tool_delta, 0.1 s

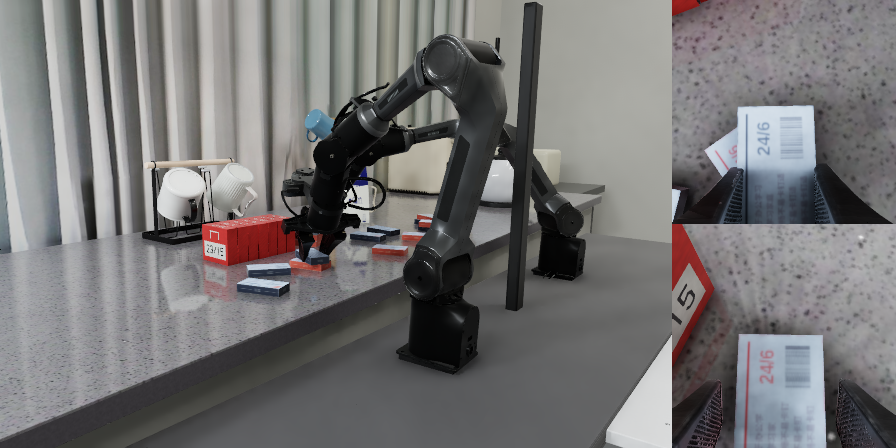R -67 232 1214, -55 81 20, 32 -1 95, 51. L -41 230 1008, -23 84 48, 90 0 43, 34. Camera 261, 0 17 98, 100 -1 0

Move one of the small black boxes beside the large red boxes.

R500500500500500500501 L500500500500500500491
